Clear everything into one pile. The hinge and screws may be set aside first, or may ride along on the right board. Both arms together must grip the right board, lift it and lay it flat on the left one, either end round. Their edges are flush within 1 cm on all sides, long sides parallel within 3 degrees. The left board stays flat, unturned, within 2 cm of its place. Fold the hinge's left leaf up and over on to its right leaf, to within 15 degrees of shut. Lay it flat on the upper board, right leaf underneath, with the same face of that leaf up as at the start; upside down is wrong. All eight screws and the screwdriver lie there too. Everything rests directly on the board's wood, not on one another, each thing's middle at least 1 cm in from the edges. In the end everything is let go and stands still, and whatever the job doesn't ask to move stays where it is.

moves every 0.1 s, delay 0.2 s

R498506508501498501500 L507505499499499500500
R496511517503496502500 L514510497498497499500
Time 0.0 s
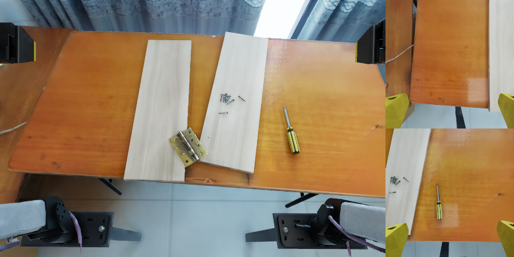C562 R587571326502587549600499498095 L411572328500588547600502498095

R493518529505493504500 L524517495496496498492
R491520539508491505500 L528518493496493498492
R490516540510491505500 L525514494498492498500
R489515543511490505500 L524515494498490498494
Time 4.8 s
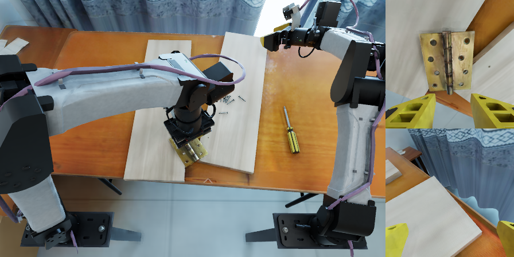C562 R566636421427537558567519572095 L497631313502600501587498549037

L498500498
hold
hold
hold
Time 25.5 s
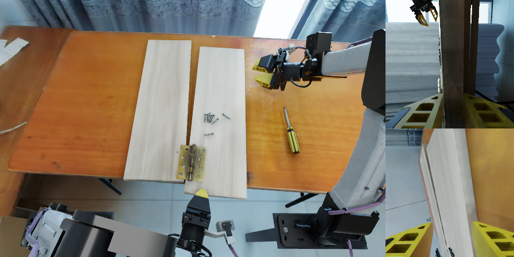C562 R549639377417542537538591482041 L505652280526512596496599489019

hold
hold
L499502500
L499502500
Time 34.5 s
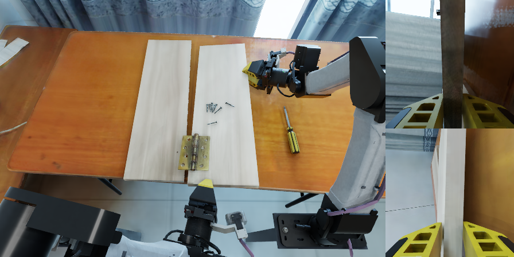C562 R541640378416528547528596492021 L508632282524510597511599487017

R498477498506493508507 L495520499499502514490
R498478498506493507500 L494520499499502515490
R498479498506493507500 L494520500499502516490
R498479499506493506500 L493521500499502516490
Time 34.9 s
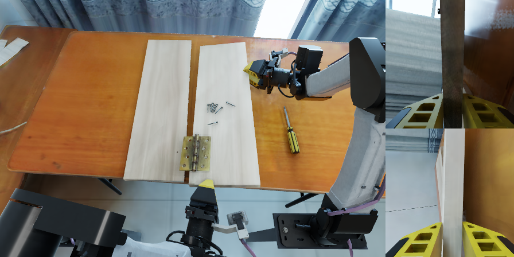C562 R541639378416526547525596492020 L509632281523509597513598487017

R497480498506493506500 L493520500499502516490
R496480498507493505500 L493518500498502515490
R496480499507494504507 L493516500498502515490
R496481500508495503500 L493515501497501514490
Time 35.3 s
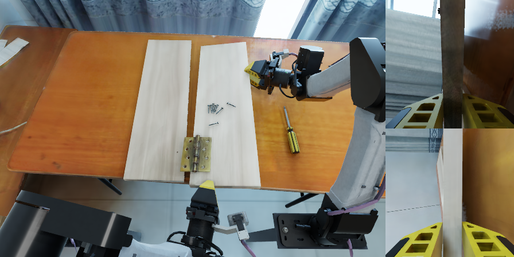C562 R542639377415524546522597491019 L509633281524508597513598488017

R496484501507495502500 L493515501496501512490
R497486501507496501500 L495515501495501511490
R498489502506497500500 L496515501494501509490
R499490503506498499500 L497515501493501507490
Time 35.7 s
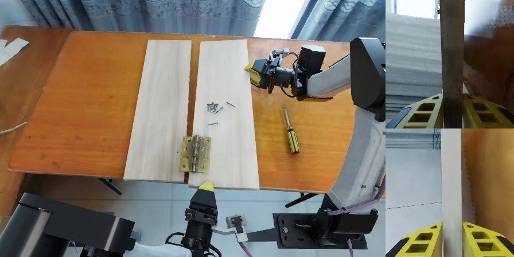C562 R541636377413520544519598493019 L508633281524506597508599492017

R499492503505499499500 L498515501493501507490
R499493502505499499500 L498514501493501506490
R500494502505500498500 L499514501493501505490
R500495502504500498500 L499514500493501504490
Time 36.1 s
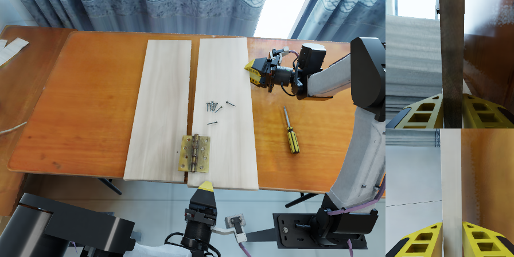C562 R541635377412519543519598494019 L507633281524505597506600493017

R500495502504500499500 L500513500493501503490
R500495502503501499500 L501511500493501502490
R500496503 L501509500494500502490
R500496503 L501507500495500501490
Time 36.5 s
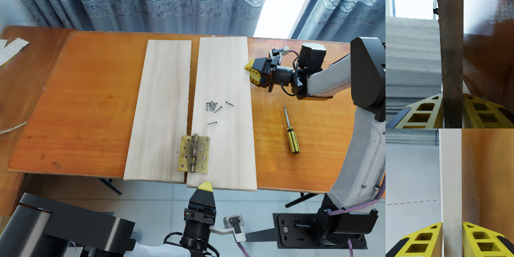C562 R541635377412519543519598496019 L507635281524508597503600491018

R500496502 L501504500497500501490
R500496502 L501502500
R500497502
R501497502
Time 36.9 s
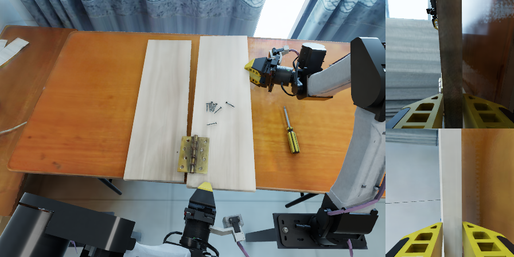C562 R541635377412519543520598498019 L507637281524512596501599487019

R501498502
R501498502
R501498502
R501498501
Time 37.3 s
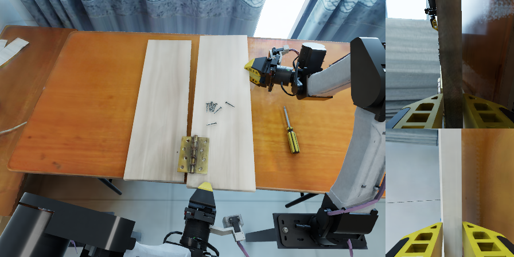C562 R541635377412519543520598499019 L507637281524513596501599487019

R501498501
R501498501
hold
hold
hold
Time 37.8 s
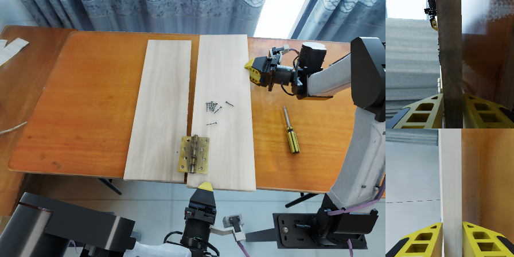C562 R541634377412518543520598499019 L507637281524513596501599487019

R501502501
R501502500
R501502500
R491502501 L491500500
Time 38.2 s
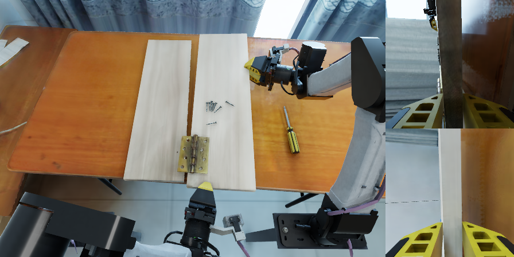C562 R541634378412518543520598499019 L507637281524513596500599487019

R480502502499500500500 L481500501
R466502503499499500500 L468501502500499499490
R457502504 L459500502500498500490
R462503503498498501500 L464496501
